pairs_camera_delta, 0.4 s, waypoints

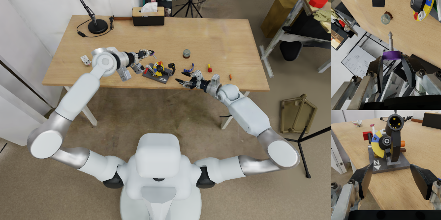R 83 -195 1016, -78 -39 49, 60 -70 39, 59. L -77 -295 909, 56 -40 73, -75 13 65, 28. Camera 877, 1 -48 -88

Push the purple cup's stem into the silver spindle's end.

R: position x=+0 y=+0 z=+0 rotation rx=+0.0 ry=+0.1 rz=-0.1 grip=+1 | L: position x=+8 y=+15 z=+15 rotation rx=+11.7 ry=-9.7 rz=+21.5 grip=-12
